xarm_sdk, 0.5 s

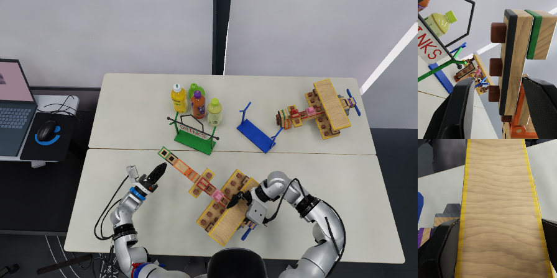R 217 -24 172, -37 64 -67, 47 75 46, 63. L 368 217 186, 75 -64 17, -41 -24 88, 37. Camera 41 49 1048, 44 2 -90, 2 -100 -2
right.set_servo_cartesian([216.8, -23.6, 171.9, 145.7, -35.8, 169.5])
right.set_gripper_position(657)
left.set_servo_cartesian([368.4, 217.4, 185.7, 78.7, -26.5, 54.7])
left.set_gripper_position(382)

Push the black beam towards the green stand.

right.set_servo_cartesian([220.0, -24.3, 173.1, 144.9, -37.1, 168.1])
right.set_gripper_position(500)
left.set_servo_cartesian([368.9, 214.1, 189.2, 78.4, -27.1, 54.3])
left.set_gripper_position(389)
